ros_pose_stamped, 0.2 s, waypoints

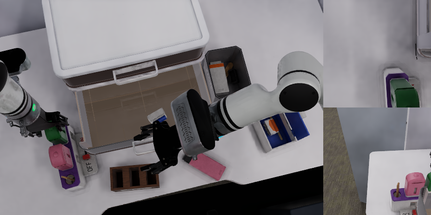R 270 36 284, -4 73 -68, 100 3 -2, 58. L 385 248 187, -3 0 -100, 7 -100 0, 45. Camera 159 27 978, 27 -6 -96, -21 -98 0
right_pose: {position: {x: 0.2695, y: 0.0364, z: 0.2839}, orientation: {x: -0.642, y: -0.655, z: -0.270, w: 0.294}}
right_gripper: {position: 0.0576}
left_pose: {position: {x: 0.3854, y: 0.2480, z: 0.1869}, orientation: {x: -0.999, y: -0.034, z: 0.017, w: 0.002}}
left_gripper: {position: 0.0449}

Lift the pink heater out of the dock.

right_pose: {position: {x: 0.2675, y: 0.0305, z: 0.2834}, orientation: {x: -0.644, y: -0.655, z: -0.271, w: 0.288}}
right_gripper: {position: 0.0581}
left_pose: {position: {x: 0.3730, y: 0.2481, z: 0.1878}, orientation: {x: -0.999, y: -0.035, z: 0.014, w: -0.002}}
left_gripper: {position: 0.0462}
